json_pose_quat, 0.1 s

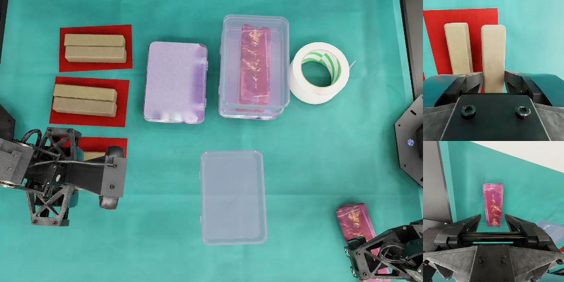R -184 -289 57, 0 0 -100, -25 97 0, 64. L -74 239 46, -1 0 -100, -100 6 1, 25. Camera -134 10 680, 21 -3 -98, 0 -100 3
{"right": {"position": [-0.184, -0.289, 0.057], "rotation": [0.001, 0.125, -0.992, 0.001], "gripper": 0.064}, "left": {"position": [-0.074, 0.239, 0.046], "rotation": [0.002, 0.687, -0.727, -0.005], "gripper": 0.025}}

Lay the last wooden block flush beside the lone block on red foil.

{"right": {"gripper": 0.065}, "left": {"position": [-0.070, 0.236, 0.038], "rotation": [0.003, 0.697, -0.717, -0.004], "gripper": 0.014}}
